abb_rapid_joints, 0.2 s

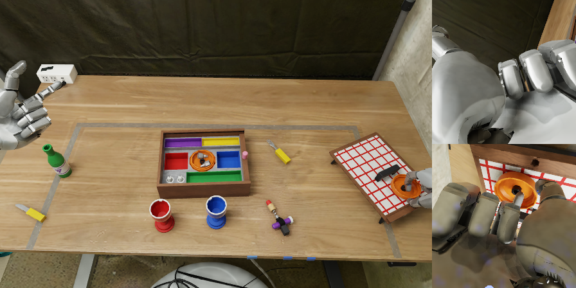R joints -91 -57 36 -85 -37 32 22, 434 -557 93, 8 -2 -100, -97 25 -8, 23, tips -62 -148 226, -58 -179 227, -31 -147 129, -10 -149 125, 9 -156 118. L joints 80 59 -41 -114 -131 45 28, 525 339 441, 53 -75 40, 45 -15 -88, 95, tips -64 112 217, -67 226 217, -20 149 122, 1 151 118, 20 157 110. Camera 26 -13 889, 59 0 -80, -1 -100 0
T_ROB_R: MoveAbsJ [-90.6,-57.4,35.6,-84.7,-37.4,31.6,22.5], vmax, fine, tool0;
T_ROB_R: g_MoveTo 22.8;
T_ROB_R: Set_thumb [-62.1,-148.2,226.2];
T_ROB_R: Set_index [-58.4,-179.5,226.7];
T_ROB_R: Set_middle [-30.9,-146.7,129.5];
T_ROB_R: Set_ring [-10.0,-148.7,125.4];
T_ROB_R: Set_little [9.2,-155.7,117.5];
T_ROB_L: MoveAbsJ [80.3,58.8,-41.2,-114.3,-131.4,44.8,28.4], vmax, fine, tool0;
T_ROB_L: g_MoveTo 94.9;
T_ROB_L: Set_thumb [-64.2,111.6,217.3];
T_ROB_L: Set_index [-67.3,225.7,216.6];
T_ROB_L: Set_middle [-19.9,149.5,121.8];
T_ROB_L: Set_ring [0.9,151.3,118.1];
T_ROB_L: Set_little [20.3,156.8,109.6];

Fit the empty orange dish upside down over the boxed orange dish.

T_ROB_R: MoveAbsJ [-89.7,-57.6,34.0,-83.7,-37.8,31.6,21.9], vmax, fine, tool0;
T_ROB_R: g_MoveTo 25.6;
T_ROB_R: Set_thumb [-62.0,-148.4,226.1];
T_ROB_R: Set_index [-58.3,-179.1,226.6];
T_ROB_L: g_MoveTo 95.0;
T_ROB_L: Set_thumb [-64.2,111.5,217.3];
T_ROB_L: Set_middle [-20.0,149.5,121.8];
